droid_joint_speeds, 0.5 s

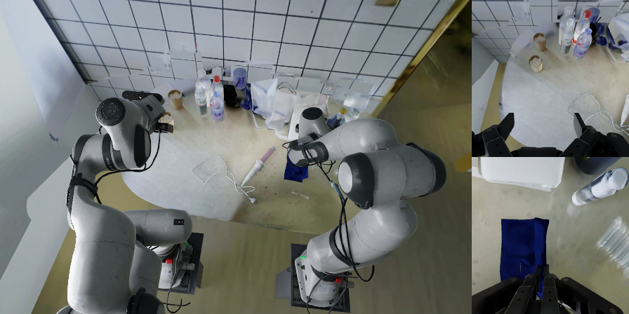R joints 16 4 -5 -147 -19 145 30, 429 -253 94, -2 -20 -98, -8 -98 20, 9. L joints 9 -65 4 -164 -1 127 11, 342 365 385, 47 2 -88, 1 -100 -2, 89. Camera -188 41 1216, 48 3 -88, 10 -99 2

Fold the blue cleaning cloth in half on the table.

[0.26, 0.31, 0.11, 0.31, -0.29, -0.32, 0.57, 1.00, 0.00, 0.00, 0.00, 0.00, 0.00, 0.00, 0.00, 0.00]
